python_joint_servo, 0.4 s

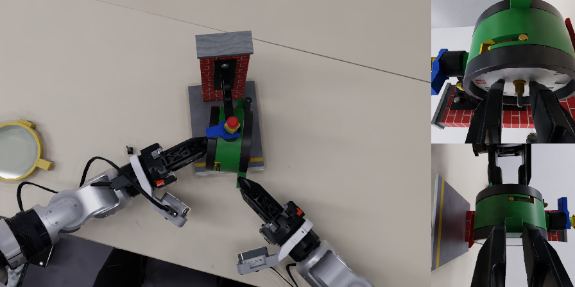R joints -3 -43 22 -11 -61 -29 -19, 244 -53 97, 59 81 2, -1 -2 100, 14. L joints -28 49 -52 -6 52 -5 24, 294 11 101, 59 -80 5, 9 0 -100, 21. Camera 142 -30 848, 20 4 -98, 18 -98 0
right.servo_j([-0.058, -0.756, 0.388, -0.196, -1.071, -0.510, -0.327])
right.gripper.move(0.014)
left.servo_j([-0.484, 0.863, -0.904, -0.099, 0.910, -0.082, 0.412])
left.gripper.move(0.021)

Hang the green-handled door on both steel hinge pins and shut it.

right.servo_j([-0.056, -0.750, 0.392, -0.201, -1.080, -0.504, -0.323])
right.gripper.move(0.000)
left.servo_j([-0.481, 0.871, -0.901, -0.097, 0.910, -0.081, 0.407])
left.gripper.move(0.024)
